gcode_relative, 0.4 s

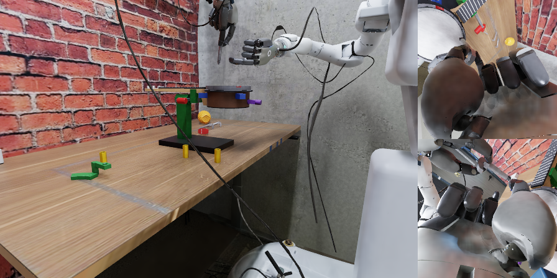R 444 -1 339, 89 43 10, 44 -90 -1, 30, tips -66 -143 229, -61 -180 228, -30 -140 134, -6 -137 139, 10 -146 127. L 478 19 391, 38 8 -92, 31 -95 4, 11, tips -54 160 215, -54 180 216, -28 153 120, -7 157 116, 12 161 110. Camera 28 820 242, 52 -83 -22, -85 -53 0

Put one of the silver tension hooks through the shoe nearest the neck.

T1 G91 G1 X-6.4 Y-2.9 Z-0.3 A0.0 B0.0 C0.0 S31.8
T2 G91 G1 X0.0 Y0.0 Z0.0 A0.0 B0.0 C0.0 S0.0
